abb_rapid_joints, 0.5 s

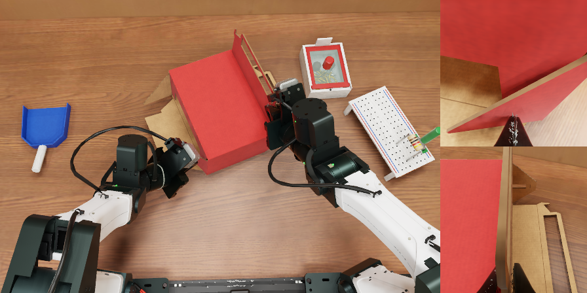R joints 25 79 43 3 0 4, 371 -83 175, 76 34 -55, 37 -93 -6, 3. L joints -10 89 24 16 38 34, 288 94 59, 41 -70 -59, -86 -51 2, 0. Camera 29 36 910, 33 -1 -94, -3 -100 0
T_ROB_R: MoveAbsJ [24.6,79.2,43.2,2.7,0.1,4.1], vmax, fine, tool0;
T_ROB_R: g_MoveTo 2.5;
T_ROB_L: MoveAbsJ [-10.0,89.0,24.2,16.0,38.1,34.1], vmax, fine, tool0;
T_ROB_L: g_MoveTo 0.0;

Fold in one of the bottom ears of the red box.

T_ROB_R: MoveAbsJ [24.6,79.5,43.5,2.1,-0.3,3.7], vmax, fine, tool0;
T_ROB_R: g_MoveTo 0.0;
T_ROB_L: MoveAbsJ [-13.9,93.2,28.8,19.0,33.9,29.6], vmax, fine, tool0;
